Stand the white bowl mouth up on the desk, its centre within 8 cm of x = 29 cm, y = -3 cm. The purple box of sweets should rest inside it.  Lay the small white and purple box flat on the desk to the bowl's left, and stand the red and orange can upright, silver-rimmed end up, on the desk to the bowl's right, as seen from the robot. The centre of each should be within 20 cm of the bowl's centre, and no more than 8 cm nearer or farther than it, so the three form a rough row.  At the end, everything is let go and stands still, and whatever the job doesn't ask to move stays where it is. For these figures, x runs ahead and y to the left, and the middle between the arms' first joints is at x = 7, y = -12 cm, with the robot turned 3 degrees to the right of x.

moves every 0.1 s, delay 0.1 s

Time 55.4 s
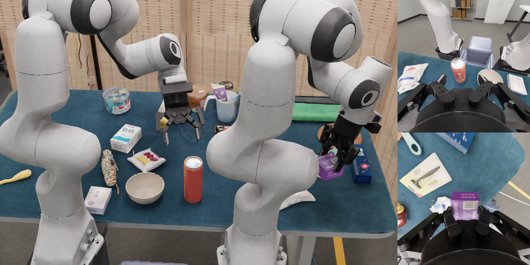C537 R589738532472595485544499410058e544600476 L482727543517566427402501478085e422607512

R458479520501489499490 L452491518508502503500
R458480520501489499490 L450492515509502503500
R459481519501489499490 L450493514509502503500
R460481519501489499490 L450493514509502503500
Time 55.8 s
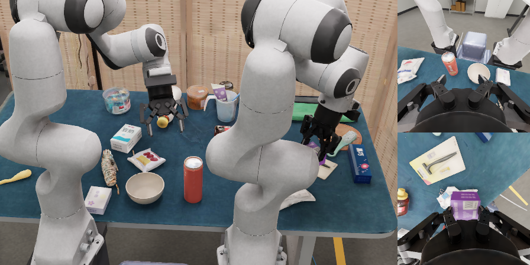C537 R576734539474595482554499416058e541600472 L468725548516572432402501478085e418604507

R461481519501489500490 L451493515509502503500
R461481519501489500490 L451493515509502503500
R460481520501489500490 L451494516509502503500
R460480521501490500490 L451494516509502503500
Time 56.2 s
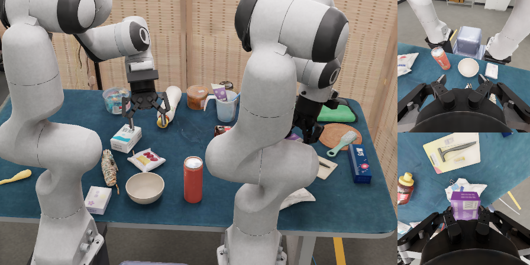C537 R566731544476595479563499422058e539599471 L456722552514576437402501478085e414602501

R459480522501490500490 L451495517510501502500
R459479522501490501490 L452495517510501502500
R458479522501489501490 L452495518510501503500
R458479521501489502490 L452496519511502503500
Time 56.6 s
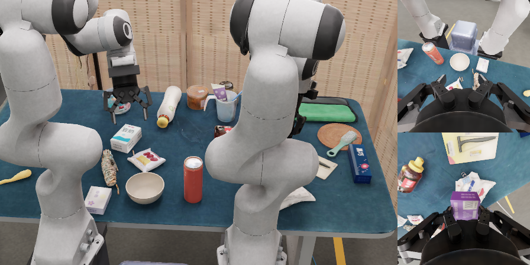C537 R552728550480595476573498431058e537599470 L441719556514581443402501478085e411600495

R457480520501489502490 L452496519511502503500
R456480518501489502490 L452496519511502503500
R455481516501488501490 L452496519510502503500
R454481514501488501490 L452496520510501503500
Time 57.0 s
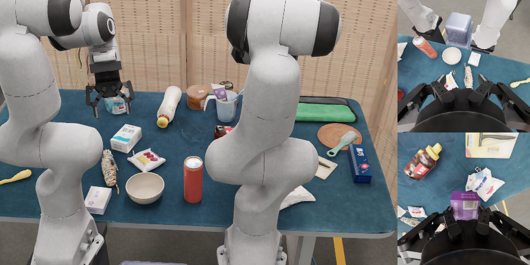C537 R540725553483595474580498440058e535599471 L429717560512585449402501479085e409599491

R454482511501488501490 L452496520510501503500
R453482509501487502490 L451496520510501504500
R453483506501487502490 L451495520510502504500
R453483504500487502490 L452495520510502504500
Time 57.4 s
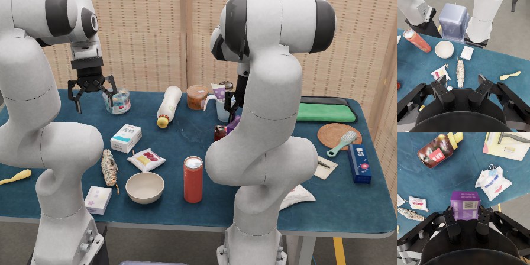C537 R526723556487595472588498452058e533599471 L415715564511589456402501478085e407599487

R453484502500486502490 L452495521510502503500
R453484500500486502490 L452495521510502503500
R453485497501485502490 L451495522510502504500
R453486495501485502490 L451494522510502504500
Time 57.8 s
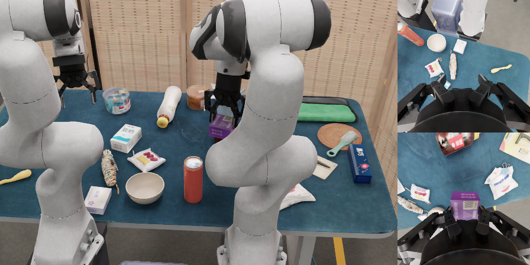C537 R511721555492595470594498467058e531599471 L399713569510593465402502478085e405599485

R454487492500485502490 L455494522509502504500
R454487490500485502490 L459493521508501504500
R455488488500485503490 L471495518506501503500
R455488486500484503490 L482497514504502503500
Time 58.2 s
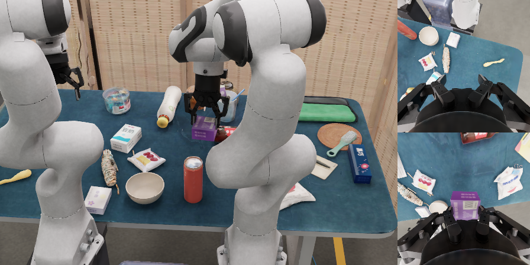C537 R497720551497595469598497481058e529599471 L388711572509596472403502478085e404599483

R456489484500484503490 L490498512502502503500
R457489482500484503490 L493499511502502504500
R458489480500484503490 L494499511502502504500
R458489479500484503490 L494499510501502503500
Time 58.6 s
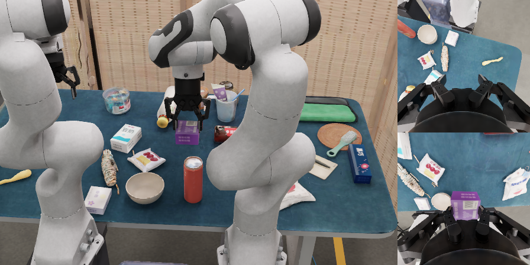C537 R484720544501595469600498497058e527599470 L387711572508596473402502478085e404599483

R459490478500485503490 L496500509501501503500
R459490477500485503490 L498501507
R460490477500485503490 L499502505
R460491477500485502490 L500503503
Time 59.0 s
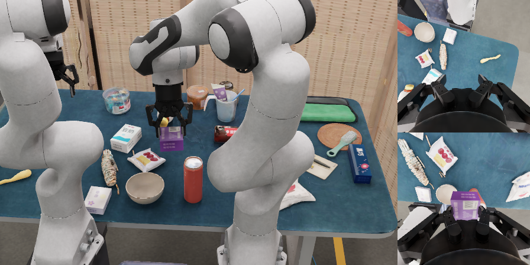C537 R474720537505595469600498510058e526599469 L386710574506596474402500480085e404599483

R460496477500485502490 L499503502
R460501478499485503490 L499502501
R463512482499487503490
R466522486499488503490
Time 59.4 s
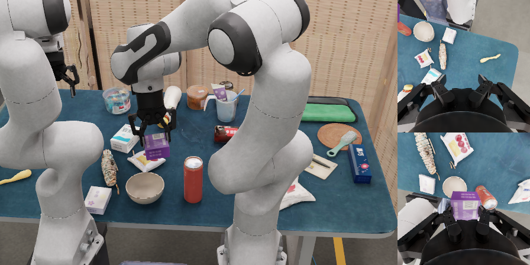C537 R462721527511595470597497526058e523599469 L385711575505596473402500480085e404599485

R473533494499492503490
R480539499499494503490
R487532503500496503490
R492530505500498503490
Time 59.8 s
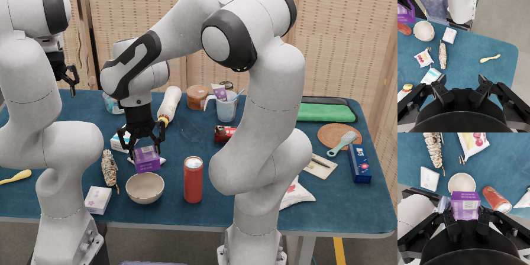C537 R457730524512594469595498531058e519600475 L385711575505596473402500479085e404599485

R495526506501498503490
R497523507502498502490
R498521506502498502490
R498517506502497502490
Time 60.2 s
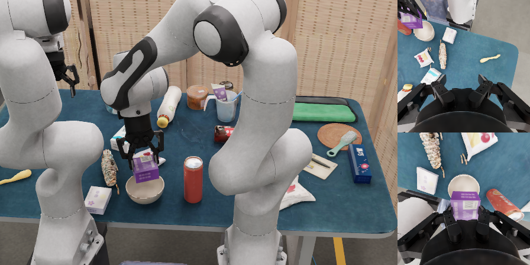C537 R456737524511594468595499531058e516601480 L385711575505596473402500479085e404599485

R498514507503497502490
R498512507503497502490
R498511507503498502490
R498510506503498502490
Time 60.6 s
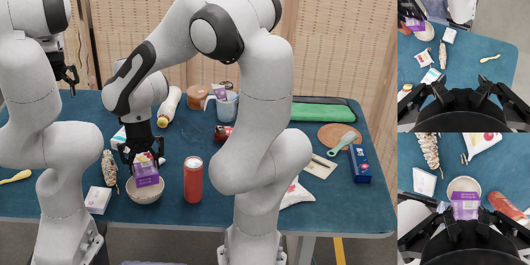C537 R456742524511594468595499531058e514603484 L385711575505596474402500479085e404599485

R498510506503498502490
R499508506503498501490
R499505506503498501490
R498503506503498501490
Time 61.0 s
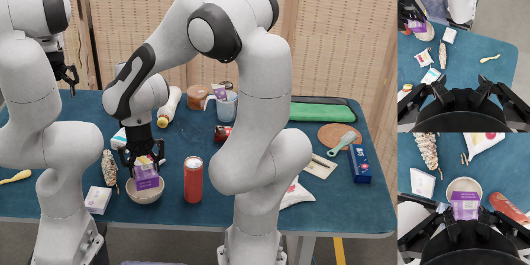C537 R456744524511594468595499532058e513603485 L385711575505596474402500479085e404599485

R498501507503498502490
R498500507503498502490
R499499505
R500499503
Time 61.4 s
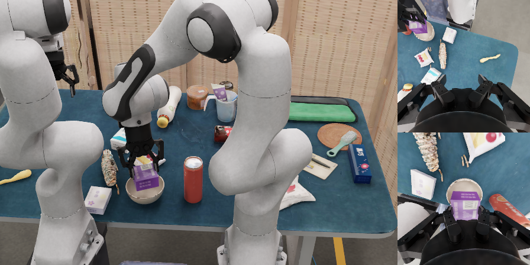C537 R455745525510595470595500532058e513603486 L385711575505596474402500479085e404599485

R501499502 L501501498
L501501498
R502499501 L501501498
R502499500
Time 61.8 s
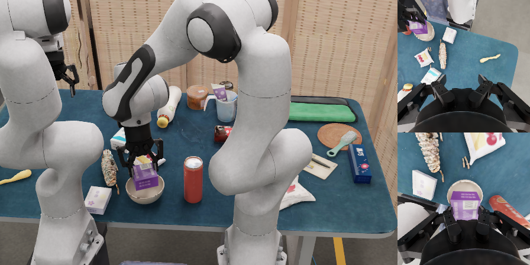C537 R455745525510595471594500533058e513603486 L385711575505596474402500479085e404599485

hold
hold
hold
hold
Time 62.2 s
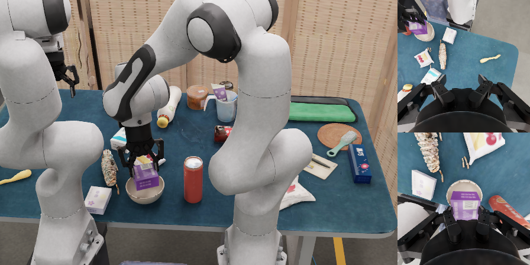C537 R455745525510595471594500533058e513603486 L385711575505596473402500479085e404599485

hold
hold
hold
hold
hold
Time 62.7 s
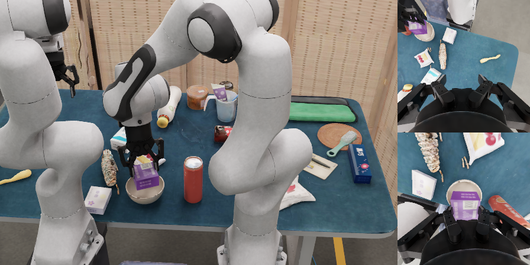C537 R456745525510595471594500534058e513603486 L386711574505596474402500479085e404599484

hold
R499508500
R499515500
R499515500
R498519500
R497520501
R497520501
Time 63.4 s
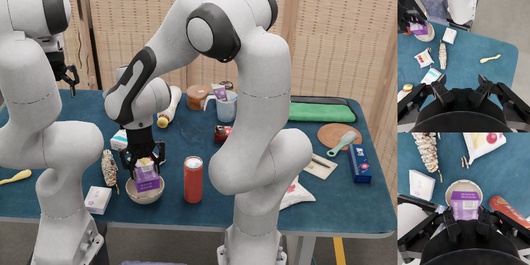C537 R456747525510595471594500533058e513604487 L386711574505596474402500479085e404599484

R497517501
R497516501
R497515502
R497513502
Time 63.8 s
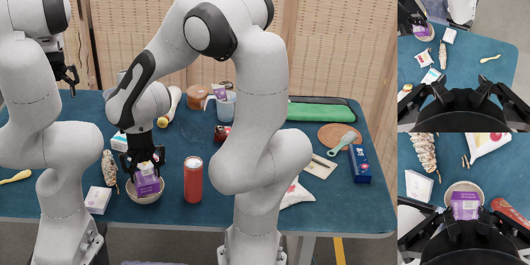C537 R456751525510595471594501534058e511605489 L386711574505596474402500479085e404599484

R497513502
R497514502
R497512502
R498510502
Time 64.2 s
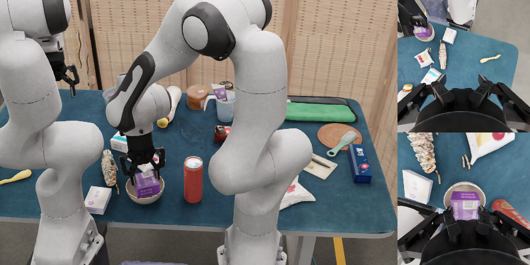C537 R456753525509595471594501534058e511605491 L386711574505596474402500479085e404599484

R498508502
R498507502
R498507503
R498507503
R498506502
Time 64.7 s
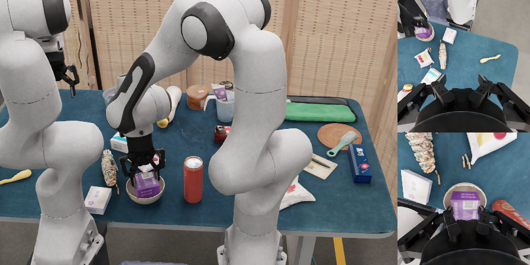C537 R456754524510595471594501534058e510606492 L386711574505596474402500479085e404599484

R497505502
R497502503
R498501503
R499499502
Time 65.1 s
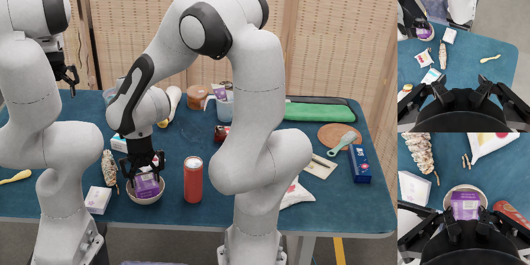C537 R455755525510595471594500533058e509607493 L386711574505596474402500479085e404599484

hold
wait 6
R501498499
R501499499
R501499499500500499524
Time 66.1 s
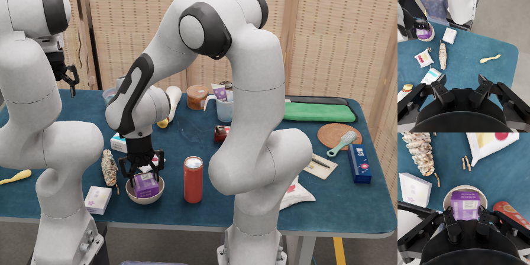C537 R455755525510595471594501533058e509607494 L386711574505596474402500479085e404599484

R501499499500500499524
R501498499500500499524
R501498499499500500518
R501499499499500500509
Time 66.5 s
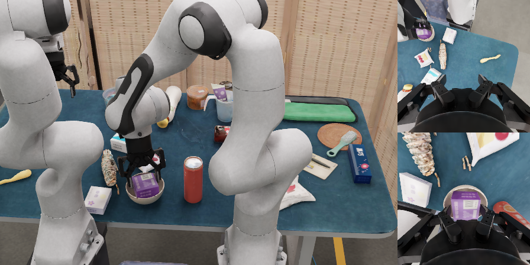C537 R455755525510595471594500533078e509607494 L386711574505596474402500479085e404599484

hold
hold
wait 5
R499491503
R498482506
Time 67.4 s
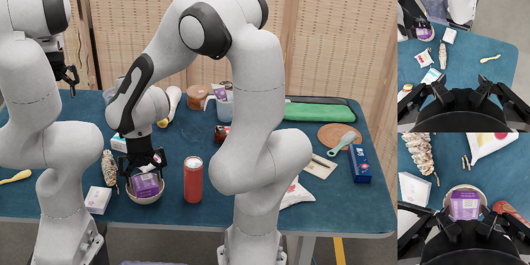C537 R455755525511595470594500533082e509606493 L386711574505596474402500479085e404599484

R496465511
R495452515
R495441515
R496435514
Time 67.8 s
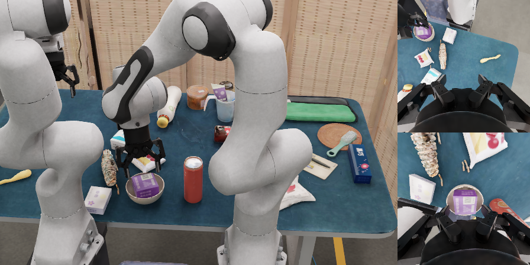C537 R454746528511595470594499533082e512605489 L386711574505596474402500479085e404599484

R498436509
R499439505
R500451502
R501462501
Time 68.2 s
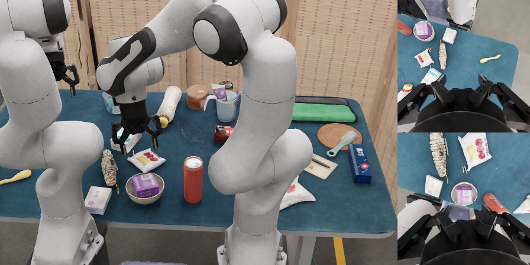C537 R453725531511595471594499533082e517601479 L386711574505596474402500479085e404599484

R501479500
R501491500
hold
R501503500
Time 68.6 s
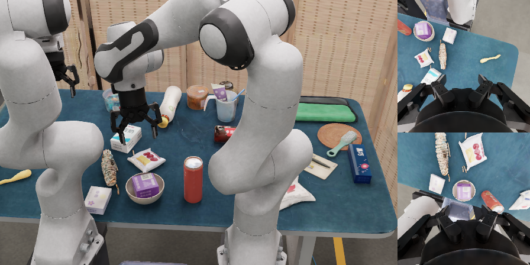C537 R453719531511595471594499533082e519600475 L386711574505596474402500479085e404599484

R500503500
R500503500
R500503500
R500503499
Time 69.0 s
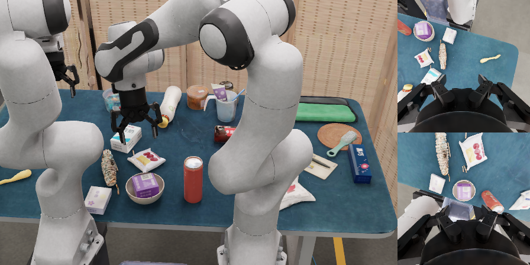C537 R453719532510595471594500533082e519600475 L386711574505596474402500479085e404599484

R500503499
R499502499
R499502499
hold
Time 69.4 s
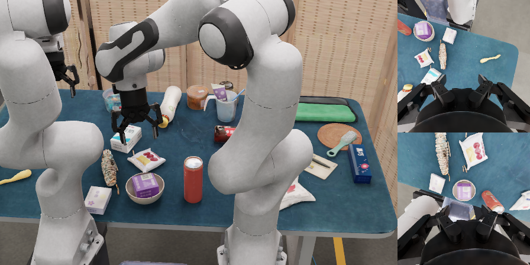C537 R453720532510595470594501533082e519600475 L386711574505596474402500479085e404599484

hold
hold
hold
hold
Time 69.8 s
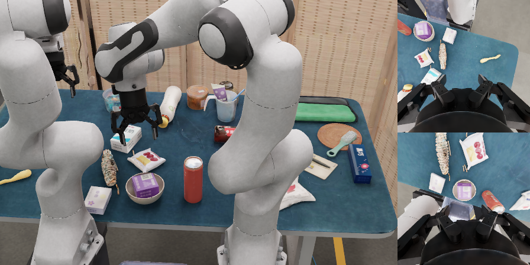C537 R453720531510595470594500534082e519600475 L386711574505596474402500479085e404599484

hold
hold
hold
hold
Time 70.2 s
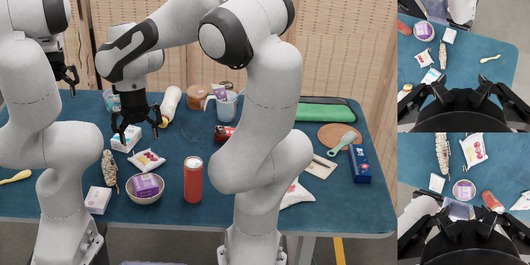C537 R453720531510595470594500533082e519600475 L386711574505596474402500479085e404599484

hold
hold
hold
hold
